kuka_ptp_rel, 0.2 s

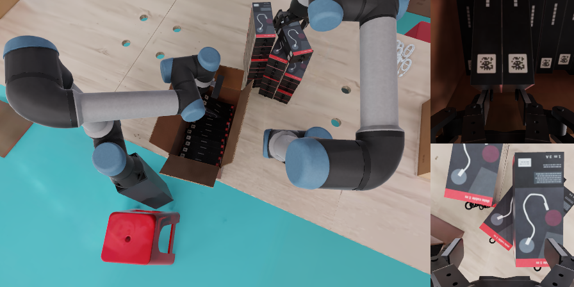R joints -236 -116 101 -85 -87 -15, 348 -295 435, 18 3 -98, 15 -99 -1, 85. L joints -188 -91 116 -102 -82 33, 260 61 172, 8 23 -97, -94 34 0, 32. Camera -308 15 1122, 35 -2 -94, -8 -100 -1

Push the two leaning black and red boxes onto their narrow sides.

L: PTP_REL {A1 -0.23, A2 1.00, A3 0.64, A4 -1.10, A5 0.34, A6 -0.34}
